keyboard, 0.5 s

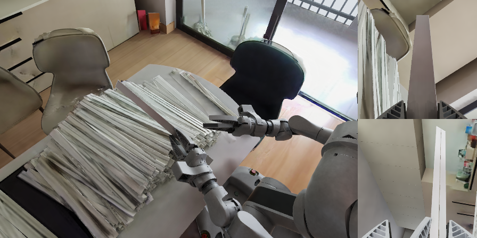R 122 765 511, -96 -26 -7, -26 96 11, 58. L -15 767 457, -46 13 88, 46 -81 36, 32. Camera 1005, 0 82 57, 100 0 0

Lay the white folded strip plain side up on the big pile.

R> d29 f5 w6 z2 L> a61 f7 w15 k17 q4 j10 x32
